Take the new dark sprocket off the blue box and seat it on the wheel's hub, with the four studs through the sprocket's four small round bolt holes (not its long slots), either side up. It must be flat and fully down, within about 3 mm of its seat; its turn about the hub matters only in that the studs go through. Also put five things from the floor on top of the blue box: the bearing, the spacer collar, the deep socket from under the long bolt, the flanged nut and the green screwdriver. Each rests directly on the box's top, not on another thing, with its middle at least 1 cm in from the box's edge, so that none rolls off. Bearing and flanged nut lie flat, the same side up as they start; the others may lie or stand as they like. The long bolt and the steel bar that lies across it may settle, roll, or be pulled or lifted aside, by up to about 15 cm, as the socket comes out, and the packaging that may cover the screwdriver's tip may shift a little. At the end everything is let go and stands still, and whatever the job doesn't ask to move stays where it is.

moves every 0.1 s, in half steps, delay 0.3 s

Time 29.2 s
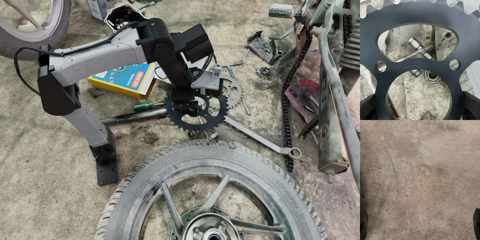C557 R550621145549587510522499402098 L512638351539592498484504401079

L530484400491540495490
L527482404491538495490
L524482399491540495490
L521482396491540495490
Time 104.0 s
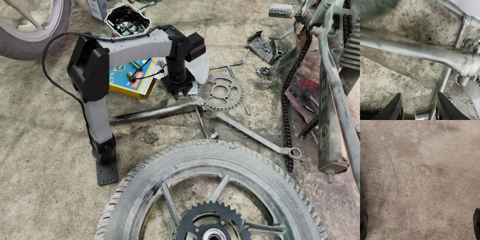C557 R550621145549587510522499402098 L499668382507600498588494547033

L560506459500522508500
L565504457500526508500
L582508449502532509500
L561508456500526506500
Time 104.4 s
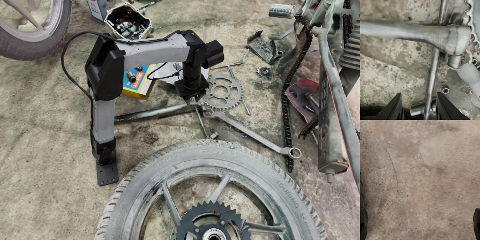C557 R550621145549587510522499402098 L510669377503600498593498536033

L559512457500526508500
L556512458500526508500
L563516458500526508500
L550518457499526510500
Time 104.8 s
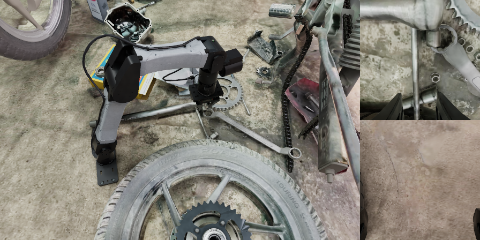C557 R550621145549587510522499402098 L520670372499600500597501524033

L537512467498520508500
L523516473498516508500
L515522477498512508500
L509526476495510509500
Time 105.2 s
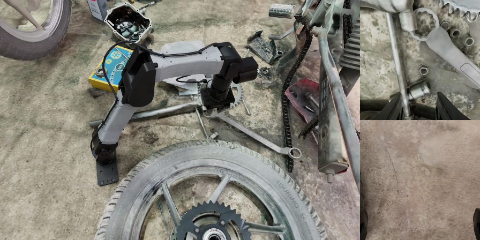C557 R550621145549587510522499402098 L529672368495600501599505515033

L510526474495510509500
L510524474495510509500
L510522474496510507500
L507522475496510507500
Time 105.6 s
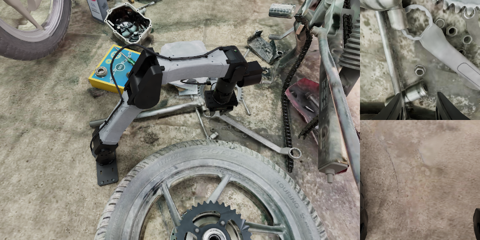C557 R550621145549587510522499402098 L530675368493600501599507512033

L507520475496510507500
L507516477496510505500
L507510477496510505500
L507506477497508503500
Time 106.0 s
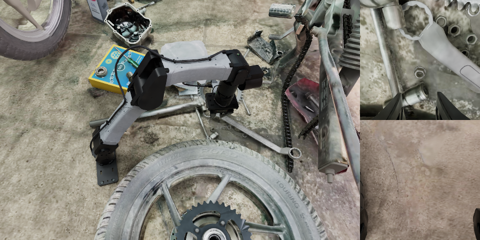C557 R550621145549587510522499402098 L531678367490600500599510511033

L507506477497508503500
L505508476497508503500
L505508476497508503500
L505508476497508503500
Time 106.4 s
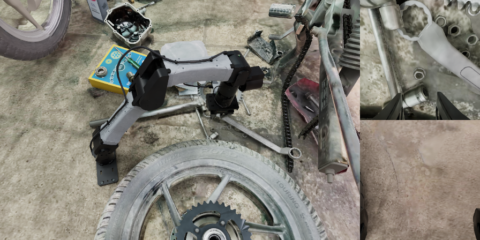C557 R550621145549587510522499402098 L531678367489599500599511511033

L505508476497508503500
L504508478497508503500
L503508482497506503500
L501504490
L502502494
L502500494
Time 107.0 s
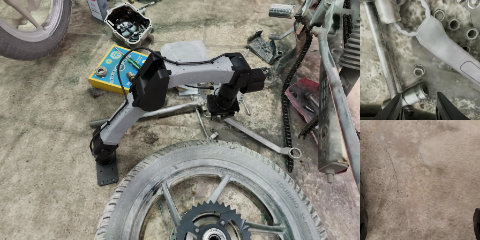C557 R550621145549587510522499402098 L532679365489599500599511508033

L502500494
L500500494
L500502494
L500502494
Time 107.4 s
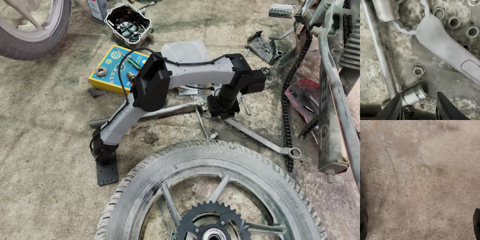C557 R550621145549587510522499402098 L532679365489599500599511508033

L500502494
L500502494
L500502494
L500502494
L500502494
L500502494
L500502494
L500502494
L497514491497494503500
L493526488497488503500
L486544483496478505500
L479556481496470507500
L482538482496474505500
L488532484495480503500
L494530486496486499500
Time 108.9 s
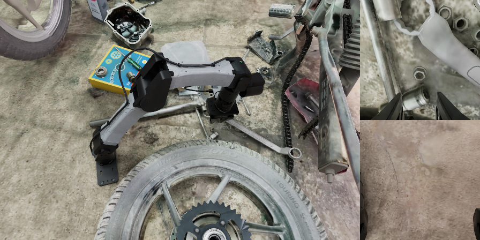C557 R550621145549587510522499402098 L531683365487599499598513512033

L492530485496488501500
L490526485496490501500
L494522486496492499500
L494522486496494501500
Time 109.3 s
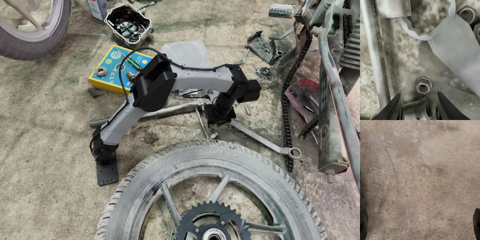C557 R550621145549587510522499402098 L529689364485599499597515521033

L493520488496496501500
L495516488494496500500
L499518489494496498500
L505516491495496494500
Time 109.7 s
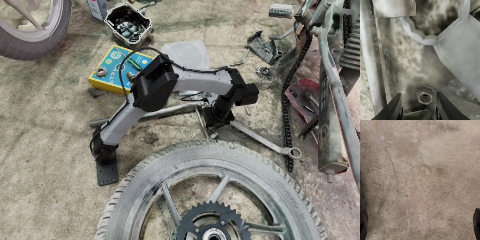C557 R550621145549587510522499402098 L529693364485599499596515523033

L501516490
L495510490
L495506490
L497506491
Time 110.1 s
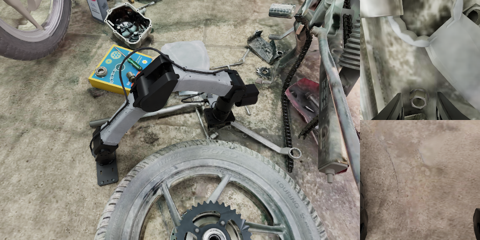C557 R550621145549587510522499402098 L530694364487599499597513523033

L497506491
L497506491
L497506491
L497506491
L497506491
L497504491
L496502493
L495502494
L496502493498500501468
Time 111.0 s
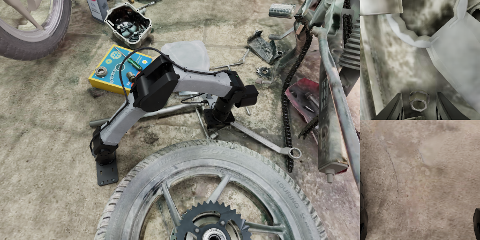C557 R550621145549587510522499402098 L530695364488599498596513523033

L495502494498500501468
L497500495498500499483
L497502495498500499483
L497502495498500499483
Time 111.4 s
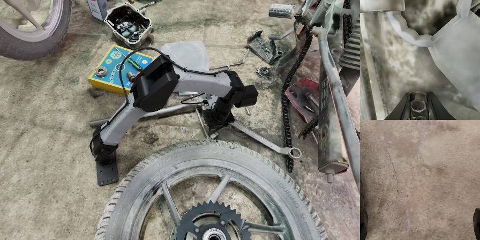C557 R550621145549587510522499402098 L530695363487599498596513524018

L489480503
L483460509498502501490
L480418513500506500490
L482376518501510496490
L481372536504516487490
L460388549505520485490
L444416556504524487490
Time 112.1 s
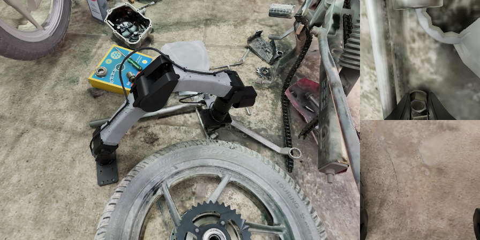C557 R550621145549587510522499402098 L526692362481598495596520522018

L448450541504520495490
L442466539504524499490
L431470542506526500490
L419466553507528498490
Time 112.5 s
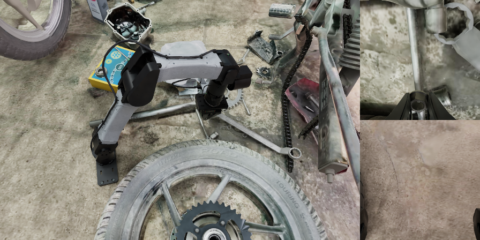C557 R550621145549587510522499402098 L521678368487599496598514516018

L441462549507522496490
L444464548509524497490
L436470548507528498490
L421470556507528498490
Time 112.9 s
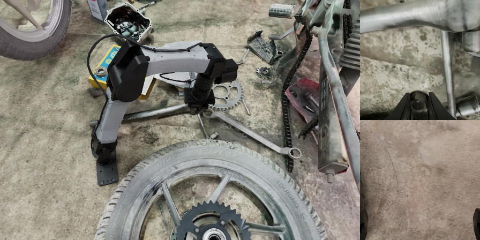C557 R550621145549587510522499402098 L510676372484599495599516506018

L442468547509524497490
L443468546509526497490
L436472548509528497490
L419472555509530498490
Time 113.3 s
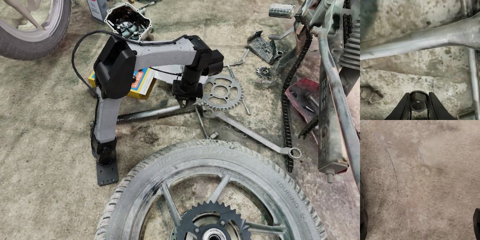C557 R550621145549587510522499402098 L500674378484599496599516497018

L438472546509524498490
L439474544509528498490
L432478545508530500490
L416478552508530500490
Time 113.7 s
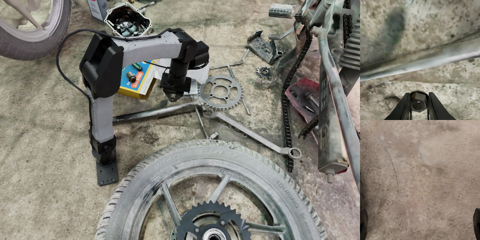C557 R550621145549587510522499402098 L490672384485599498598515487018

L437476542510526501490
L437478542510528501490
L432480545508530502490
L416478550508530502490
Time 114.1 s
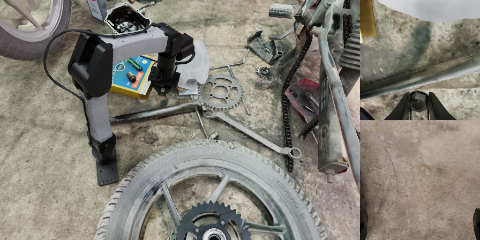C557 R550621145549587510522499402098 L482672389485599499597514479018

L436478539508526502490
L435480537508528502490
L430482540508530502490
L415482548508532502490
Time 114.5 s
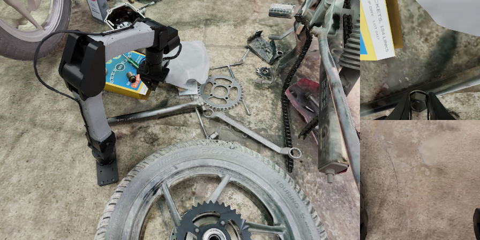C557 R550621145549587510522499402098 L471671396486599501594514468018

L435480535508528502490
L435482535507530504490
L430484538507532504490
L415484546507532504490
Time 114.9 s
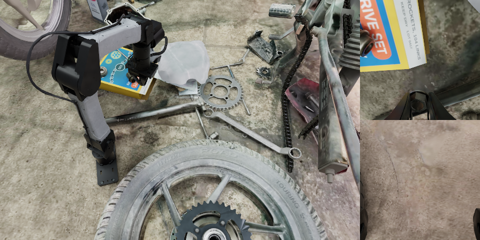C557 R550621145549587510522499402098 L462670401487599503591513460018

L434484532507528504490
L436482531507530504490
L431484536507530504490
L417484542507532504490
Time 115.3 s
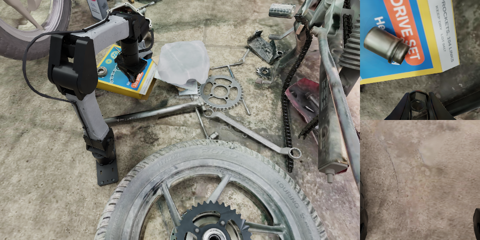C557 R550621145549587510522499402098 L450670408488599505585513449018

L440484532505526504490
L444494533503528503490
L441506543505530504490
L434512547505528504490
